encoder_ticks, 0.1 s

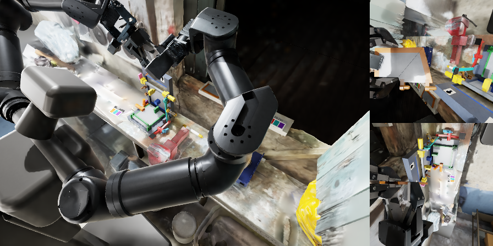R joints 65 -138 -87 -92 -9 -42 48, 437 10 418, 14 71 -69, -21 70 68, 5. L joints 41 134 67 -108 -71 -44 23, 432 35 400, 21 -70 -68, 96 29 0, 58. Camera 12 -461 824, 48 41 -77, 65 -76 0
2790,475,1058,996,1942,1567,2591,5,2510,3573,2811,819,1238,1544,2310,58

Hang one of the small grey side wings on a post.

2790,476,1058,995,1942,1566,2591,0,2510,3573,2811,819,1237,1544,2309,72
